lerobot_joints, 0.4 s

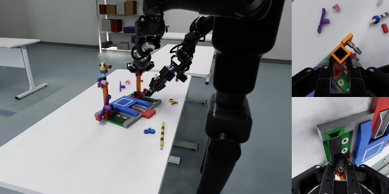R joints 55 -16 -5 91 136 25 35, 387 -41 47, 57 34 -75, 16 85 50, 16. L joints -94 4 33 -74 63 -2 1, 448 -42 149, 40 -57 -72, -81 -58 1, 22. Camera 28 912 470, 34 -85 -40, -93 -37 0
{"right_j1.pos": 54.5, "right_j2.pos": -15.8, "right_j3.pos": -5.5, "right_j4.pos": 91.3, "right_j5.pos": 136.0, "right_j6.pos": 25.4, "right_j7.pos": 34.9, "right_grip.pos": 19, "left_j1.pos": -94.3, "left_j2.pos": 4.0, "left_j3.pos": 33.4, "left_j4.pos": -73.7, "left_j5.pos": 63.0, "left_j6.pos": -1.8, "left_j7.pos": 1.2, "left_grip.pos": 26}

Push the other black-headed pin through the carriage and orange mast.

{"right_j1.pos": 54.6, "right_j2.pos": -15.8, "right_j3.pos": -5.2, "right_j4.pos": 90.5, "right_j5.pos": 136.1, "right_j6.pos": 24.6, "right_j7.pos": 34.6, "right_grip.pos": 0, "left_j1.pos": -94.3, "left_j2.pos": 4.0, "left_j3.pos": 33.4, "left_j4.pos": -73.7, "left_j5.pos": 63.0, "left_j6.pos": -1.8, "left_j7.pos": 1.2, "left_grip.pos": 0}
